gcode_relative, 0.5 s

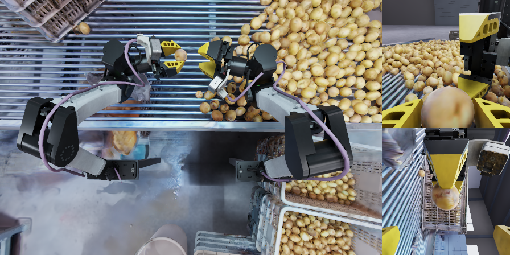R 361 -65 716, 26 97 -1, 2 0 100, 85. L 373 8 716, 20 -98 -1, -98 -20 1, 44. Camera 78 -64 1265, 12 6 -99, 0 -100 -6

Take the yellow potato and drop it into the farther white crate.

T1 G91 G1 X5.0 Y43.0 Z3.5 A-0.4 B-0.3 C0.3 S75.0
T2 G91 G1 X0.0 Y0.0 Z0.0 A0.0 B0.0 C0.0 S0.0
